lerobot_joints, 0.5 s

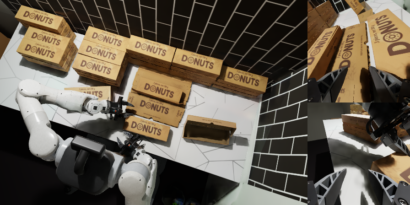R joints -147 -73 88 -132 -14 0 49, 151 -22 47, 36 81 -47, 91 -41 -1, 45. L joints 11 -38 36 -117 -37 4 5, 320 -19 60, 26 -76 -59, -94 -6 -34, 46. Camera 120 -238 1412, 21 7 -97, 33 -94 0
{"right_j1.pos": -147.2, "right_j2.pos": -73.3, "right_j3.pos": 88.4, "right_j4.pos": -131.7, "right_j5.pos": -14.2, "right_j6.pos": -0.4, "right_j7.pos": 48.5, "right_grip.pos": 56, "left_j1.pos": 10.8, "left_j2.pos": -38.4, "left_j3.pos": 35.6, "left_j4.pos": -116.7, "left_j5.pos": -37.0, "left_j6.pos": 4.2, "left_j7.pos": 5.0, "left_grip.pos": 57}

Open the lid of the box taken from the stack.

{"right_j1.pos": -144.5, "right_j2.pos": -73.5, "right_j3.pos": 88.0, "right_j4.pos": -131.9, "right_j5.pos": -14.1, "right_j6.pos": 2.0, "right_j7.pos": 49.4, "right_grip.pos": 56, "left_j1.pos": 13.0, "left_j2.pos": -38.4, "left_j3.pos": 35.6, "left_j4.pos": -117.5, "left_j5.pos": -35.4, "left_j6.pos": 5.0, "left_j7.pos": 6.4, "left_grip.pos": 57}
